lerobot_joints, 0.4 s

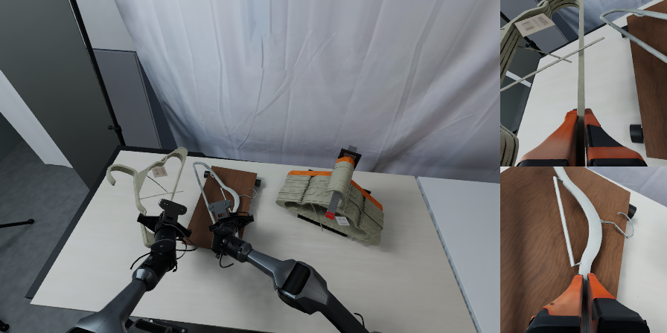R joints 61 148 -125 -50 58 63, 419 131 57, 75 -6 -66, 18 -94 29, 5. L joints -2 70 -30 81 26 -62, 329 343 182, 78 33 -53, 2 -86 -51, 6. Camera -95 46 946, 66 4 -75, 9 -100 2
{"right_j1.pos": 60.7, "right_j2.pos": 147.8, "right_j3.pos": -125.1, "right_j4.pos": -50.3, "right_j5.pos": 58.2, "right_j6.pos": 63.3, "right_grip.pos": 5, "left_j1.pos": -2.0, "left_j2.pos": 69.7, "left_j3.pos": -30.2, "left_j4.pos": 80.8, "left_j5.pos": 25.6, "left_j6.pos": -61.8, "left_grip.pos": 6}

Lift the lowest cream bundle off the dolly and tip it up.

{"right_j1.pos": 60.7, "right_j2.pos": 148.2, "right_j3.pos": -128.1, "right_j4.pos": -48.9, "right_j5.pos": 60.1, "right_j6.pos": 60.7, "right_grip.pos": 0, "left_j1.pos": -1.3, "left_j2.pos": 70.3, "left_j3.pos": -29.4, "left_j4.pos": 79.2, "left_j5.pos": 27.5, "left_j6.pos": -61.2, "left_grip.pos": 0}
